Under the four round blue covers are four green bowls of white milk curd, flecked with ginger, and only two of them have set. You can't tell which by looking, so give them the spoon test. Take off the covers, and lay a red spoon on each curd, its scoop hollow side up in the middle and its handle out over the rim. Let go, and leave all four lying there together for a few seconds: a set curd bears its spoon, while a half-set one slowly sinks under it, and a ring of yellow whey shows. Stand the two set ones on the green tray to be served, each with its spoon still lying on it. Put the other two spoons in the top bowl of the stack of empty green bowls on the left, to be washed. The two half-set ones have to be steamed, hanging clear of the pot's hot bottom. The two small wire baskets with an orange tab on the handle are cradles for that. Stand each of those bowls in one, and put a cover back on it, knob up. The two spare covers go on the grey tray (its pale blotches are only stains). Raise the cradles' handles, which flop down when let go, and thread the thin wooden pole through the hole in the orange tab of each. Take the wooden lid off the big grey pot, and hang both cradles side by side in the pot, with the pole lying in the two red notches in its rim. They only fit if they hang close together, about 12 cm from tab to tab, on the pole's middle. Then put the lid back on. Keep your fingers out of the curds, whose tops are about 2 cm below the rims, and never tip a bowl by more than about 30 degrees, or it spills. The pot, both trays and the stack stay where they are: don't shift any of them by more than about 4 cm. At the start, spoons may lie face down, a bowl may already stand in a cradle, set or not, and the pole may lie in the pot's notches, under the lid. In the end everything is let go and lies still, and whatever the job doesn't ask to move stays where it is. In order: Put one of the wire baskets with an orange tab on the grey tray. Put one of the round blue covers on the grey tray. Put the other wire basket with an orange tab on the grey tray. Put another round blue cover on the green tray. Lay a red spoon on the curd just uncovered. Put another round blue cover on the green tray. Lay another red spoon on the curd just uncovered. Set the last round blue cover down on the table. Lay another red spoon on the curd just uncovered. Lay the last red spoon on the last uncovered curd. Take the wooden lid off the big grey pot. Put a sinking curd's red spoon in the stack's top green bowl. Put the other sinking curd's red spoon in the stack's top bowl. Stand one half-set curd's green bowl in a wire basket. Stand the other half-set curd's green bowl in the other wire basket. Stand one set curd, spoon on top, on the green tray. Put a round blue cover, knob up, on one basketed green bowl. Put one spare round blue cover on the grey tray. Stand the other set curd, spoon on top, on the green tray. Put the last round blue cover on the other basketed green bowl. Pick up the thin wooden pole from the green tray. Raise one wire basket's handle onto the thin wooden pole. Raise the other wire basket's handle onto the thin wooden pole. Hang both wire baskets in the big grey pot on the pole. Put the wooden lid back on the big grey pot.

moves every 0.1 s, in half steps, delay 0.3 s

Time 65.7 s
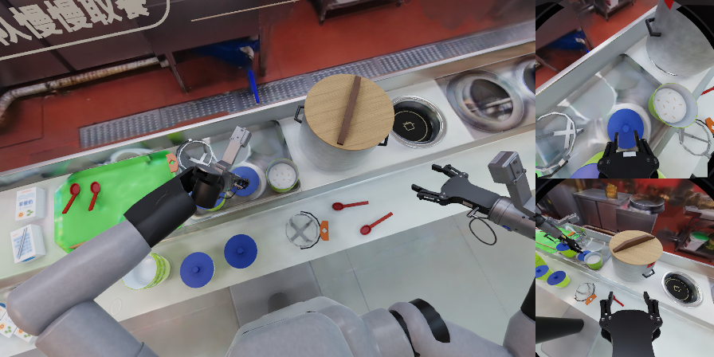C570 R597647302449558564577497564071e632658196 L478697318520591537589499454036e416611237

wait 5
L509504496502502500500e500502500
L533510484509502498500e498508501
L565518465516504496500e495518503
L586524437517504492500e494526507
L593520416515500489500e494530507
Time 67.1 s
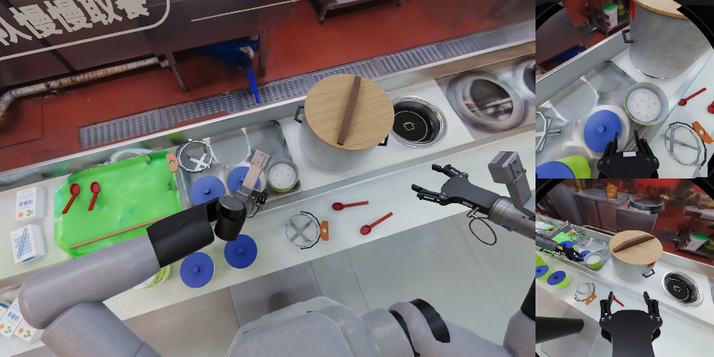C570 R597647302449558564577497564071e632658196 L495699307524582551589502455036e415615238

L513502472e496508499
L501502494
hold
hold
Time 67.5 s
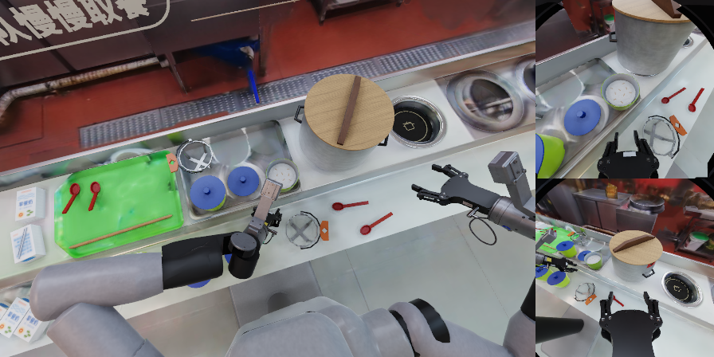C570 R597647302449558564577497564071e632658196 L503699293527578556591498458036e414618239

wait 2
L507512496500498500500e510508511
L524542486497492503500e532530537
L546578466495490505500e562556563
L563596446491490504500e581574570
L562588435491490504500e582574558
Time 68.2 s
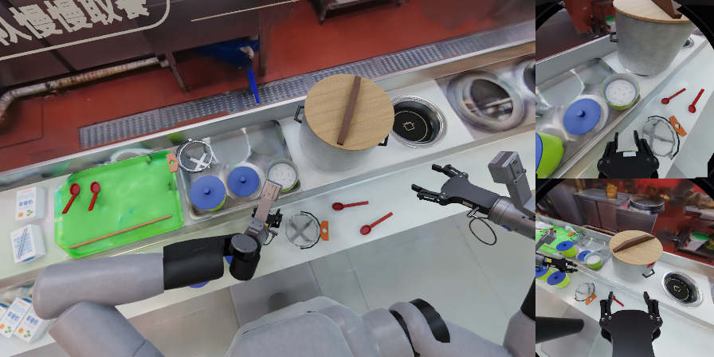C570 R597647302449558564577497564071e632658196 L504701293526578557592499460036e416621240

L548558448493494502500e561554538
L525528473e529526516
L505508495
hold
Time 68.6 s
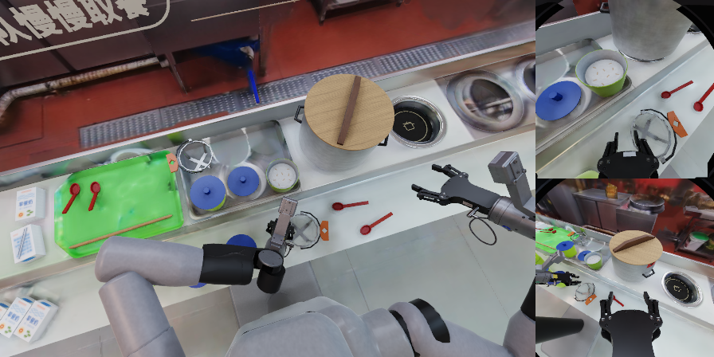C570 R597647302449558564577497564071e632658196 L514716283519581555595500468036e429632251

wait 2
L500512506500500500492
L503522513500502500492
L505528512498502500494
L502520507
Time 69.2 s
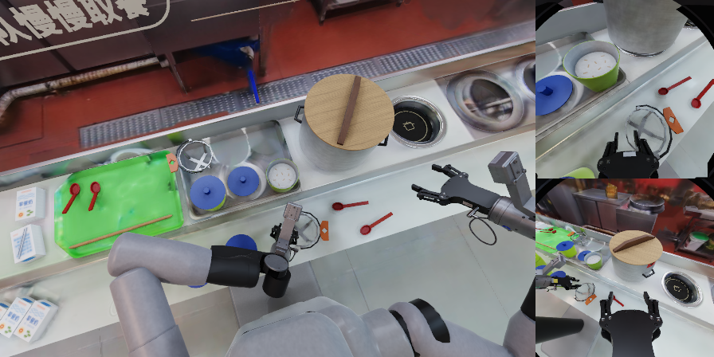C570 R597647302449558564577497564071e632658196 L516718282519582555595500468035e432635253

L503518505
L504520507
L504522507
L505518505
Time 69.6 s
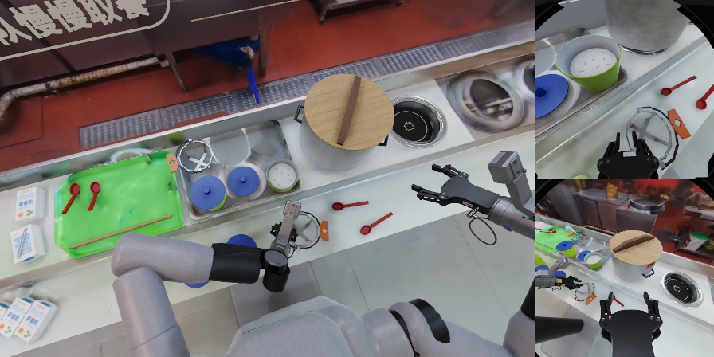C570 R597647302449558564577497564071e632658196 L516722284519582554595499467029e433637253

L505516505
L505516505
L505516505
L503510503
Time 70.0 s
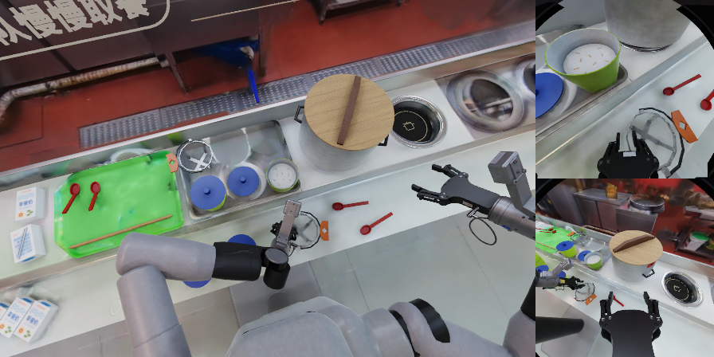C570 R597647302449558564577497564071e632658196 L517726285519582554594499467029e434639254

L504504501500502500472
L502502500500502500472
L502502500500500500484
L502500500500500500495
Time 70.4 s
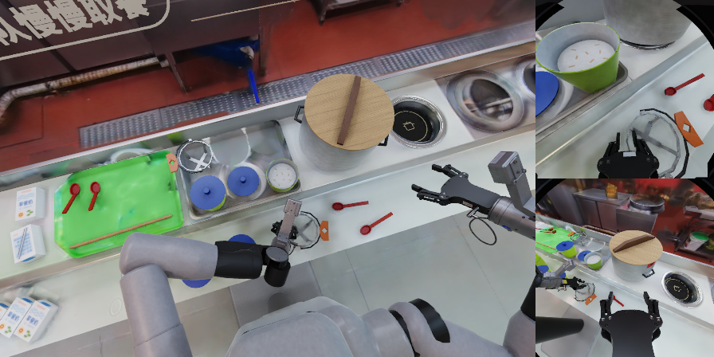C570 R597647302449558564577497564071e632658196 L517728286519582554594499467023e434640254

L502500500500500500495
L500500498500500500495
L500488498
L502476499
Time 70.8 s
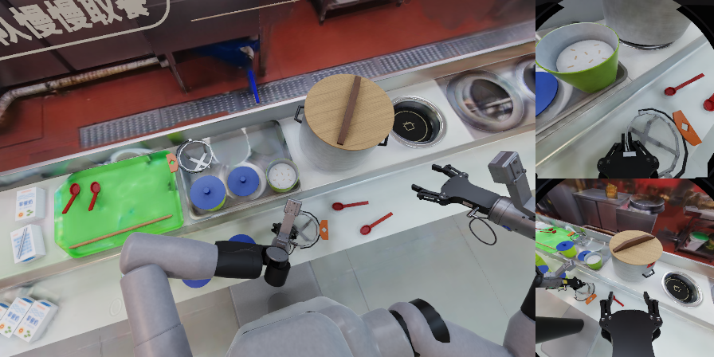C570 R597647302449558564577497564071e632658196 L517728286519582554594499467006e435640254

L501476502
L501476502
L500472500
L501478502
L501490502
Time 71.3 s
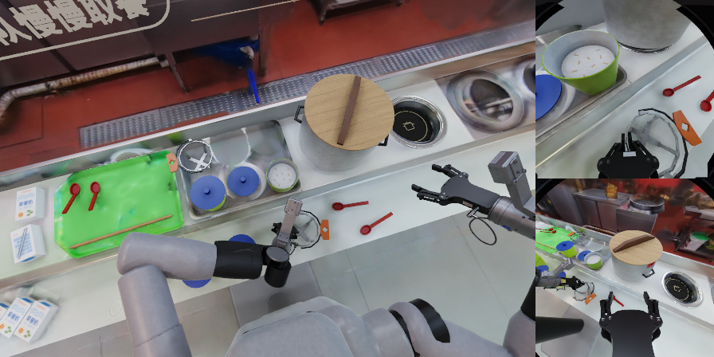C570 R597647302449558564577497564071e632658196 L517725286519582554594499467006e434638254

hold
hold
L501492504500504500495e496494499
L504476516502510499495e485484494
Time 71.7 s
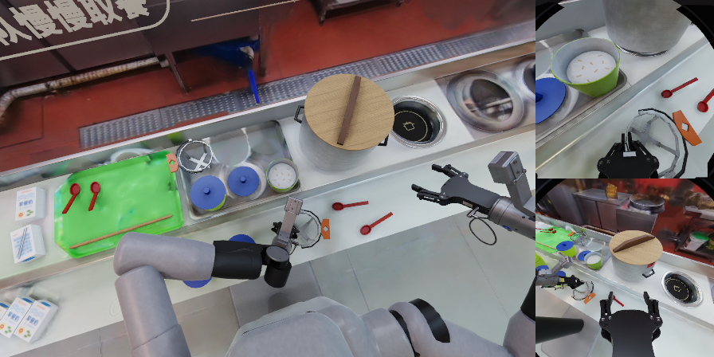C570 R597647302449558564577497564071e632658196 L517722286519582554594499467006e433636253

L505452528503516497495e470470486
L503430536505522495495e456458477
L498410539506528493495e447448466
L490396532505532495495e441442456
L480386524504532499495e441440448
